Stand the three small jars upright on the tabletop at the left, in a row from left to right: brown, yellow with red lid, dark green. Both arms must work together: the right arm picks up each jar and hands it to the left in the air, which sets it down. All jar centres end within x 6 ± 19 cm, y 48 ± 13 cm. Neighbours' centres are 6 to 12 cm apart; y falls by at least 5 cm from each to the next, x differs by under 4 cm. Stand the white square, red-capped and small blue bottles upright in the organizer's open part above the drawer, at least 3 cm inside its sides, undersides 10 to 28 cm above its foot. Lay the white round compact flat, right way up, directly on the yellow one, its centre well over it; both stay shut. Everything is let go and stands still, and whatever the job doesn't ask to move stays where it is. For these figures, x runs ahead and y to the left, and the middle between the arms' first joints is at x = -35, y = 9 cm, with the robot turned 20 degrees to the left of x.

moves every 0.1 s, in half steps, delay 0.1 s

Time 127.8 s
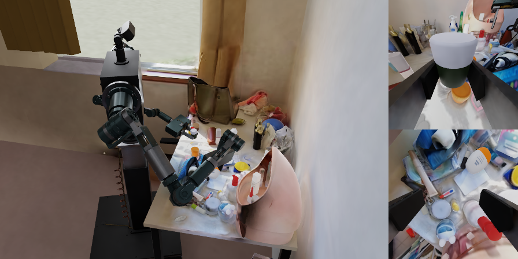C534 R521758525487597519582500557079e482708444 L497763621586525456454501411037e354734674

R516566394471484478500 L461556618499446502500
R509566419478488485500 L467560592499458504500
R506566441485492489500 L475562572499468504500
R500556473494494494500 L488560538499484502500
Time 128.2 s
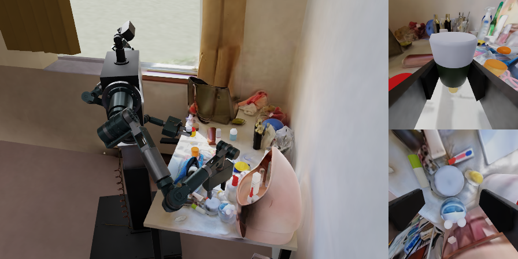C534 R524772508500600502576499565079e477706437 L492774642596525486485500401037e343723658

R497544491 L494562513
R498522499 L501550504
R498506499 L502544501
L500524500
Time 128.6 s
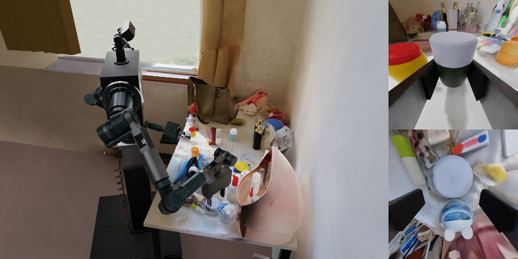C534 R524778506500600501575499566079e475707436 L490785644596527487487500401037e345724656

L500506500
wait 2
L500502500
L500504500
hold
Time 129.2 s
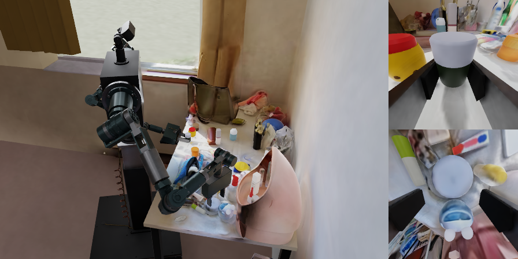C534 R524778506500600501575499566079e474707436 L490787644596527487487500401037e346725657

L500504500
L500506500
L500506500
L500504500
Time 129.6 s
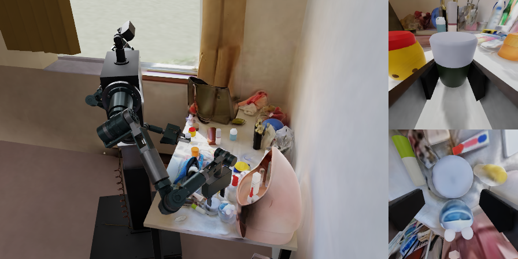C534 R524778506500600501575499566079e474707436 L490788644596527487487500401037e347725657

L500504500
L500504500
L500504500
L500500500
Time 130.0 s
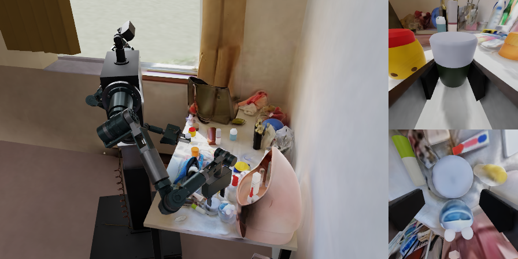C534 R524778506500600501575499566079e474707436 L491788644596526487487500401037e347725657

hold
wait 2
R503508499
R503516497
R503518497
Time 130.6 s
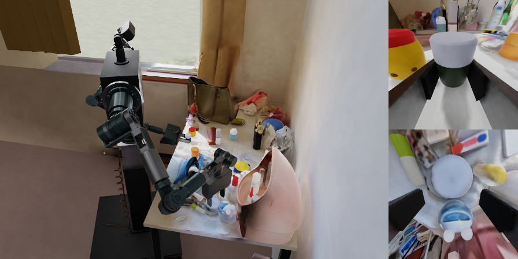C534 R524779506500600501575499566079e474708436 L491788644596526487487500401037e347725657

R501510498
R500510500
R500516500
R500516500
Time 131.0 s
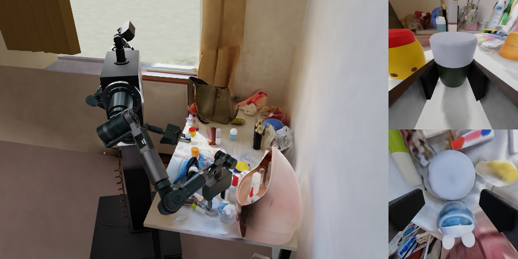C534 R525782506500600501575499566079e474708436 L491788644596526487487500401037e347725657

R500514500
R500512500
R498512499
R500510500
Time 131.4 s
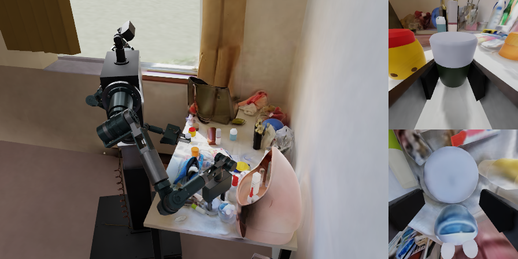C534 R525785506500600501575499566079e473709437 L491788644596526487487500401037e347725657

R500510500
R499508502
R498508499
R500506500
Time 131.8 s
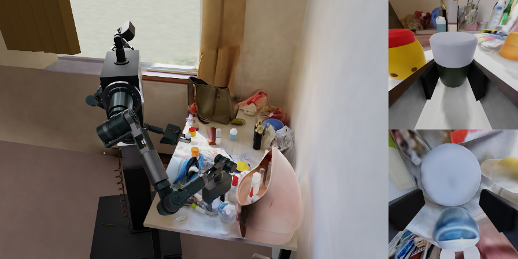C534 R525786506500600501575499566079e473710437 L491788644596526487487500401037e347725657

R500506500
R500506500
R498506499
R498506499
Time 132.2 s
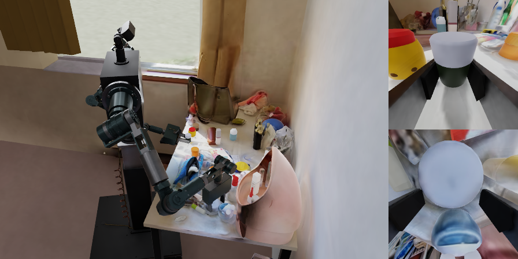C534 R525788506500600501575499566079e473710437 L491788644596526487487500401037e347725657

R500504500
R500504500
R500506500
R500506500
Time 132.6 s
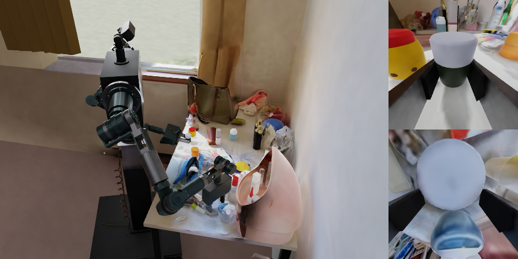C534 R525789506500600501575499566079e472711437 L491788644596526487487500401037e347725657

R499504502
R500504500
R500504500
R500504500
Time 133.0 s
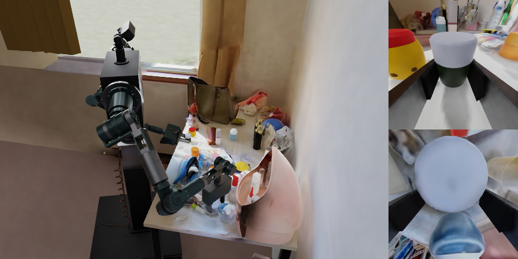C534 R525789506500600501575499566079e472711438 L491788644596526487487500401037e347725657

hold
hold
hold
hold
R500500500500500500495 L500500500500500500514
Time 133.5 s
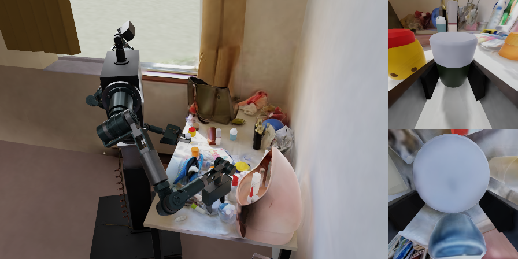C534 R525790506500600501575499566079e472711438 L491788644596526487487500401037e347725657

R500500500500500500495 L500500500500500500513
R500500500500500500492
R500500500500500500495
R500500500500500500495
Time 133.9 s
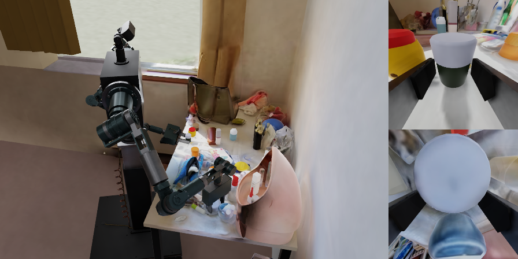C534 R525790506500600501575499566076e472711438 L491788644596526487487500401050e347725657

R500500500500500500506
hold
hold
L472494504
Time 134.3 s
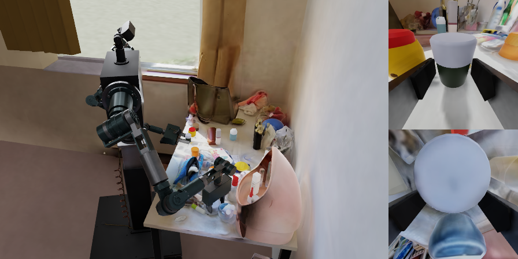C534 R525790506500600501575499566076e472711438 L491788644596526487487500401050e345724658

L443486507
L439488506
L448488505
L472494504
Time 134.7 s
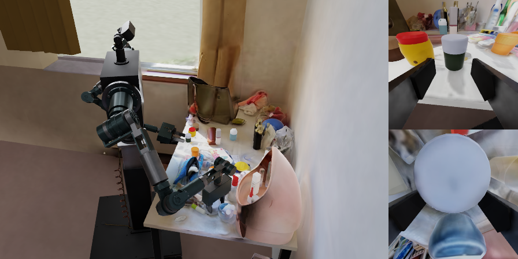C534 R525790506500600501575499566076e472711438 L480786646596526488487500401050e340720660

L492500500
hold
hold
R500472500
R500446500
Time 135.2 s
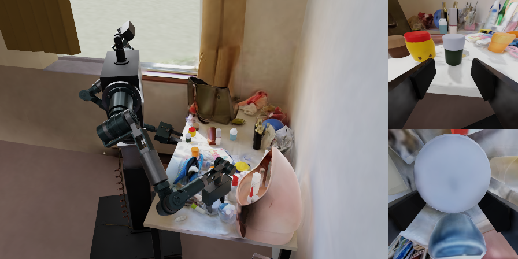C534 R524789505499600500575500566076e473710437 L478786646595527488487500401050e338718660

R500428508500502500500
R500418515
R500422552501506498500
R500428586501510498500
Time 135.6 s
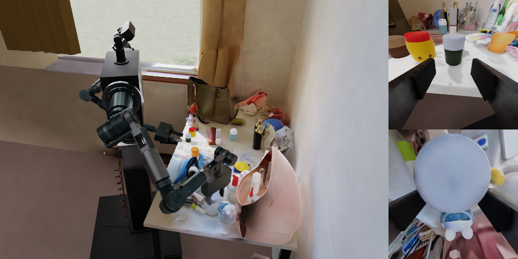C534 R523773509499600500577501563076e478708442 L478786646595527488487500401050e338718660

R520448617501512498500
R539468630501512498500
R560488630502514501500
R576498620502516501500
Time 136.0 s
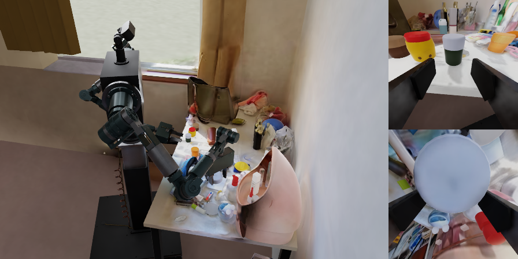C534 R531766534500600500583500555076e489711462 L478786646595527488487500401050e338718660

R584506614502518501500
R589510612502518501500e534490639
R591516606500520500500e529478641
R591518606502520501500
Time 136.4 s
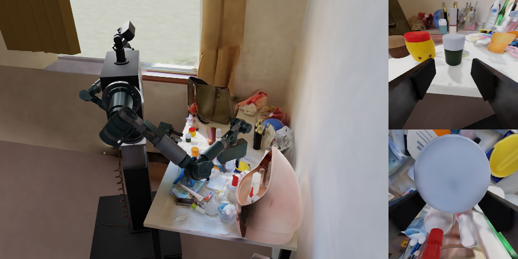C534 R548768554500600500590500544076e497709487 L478786646595527488487500401050e338718660

R581524590502516501500
R572530577500514500500
R550538549500510500500
R528540532501506503500
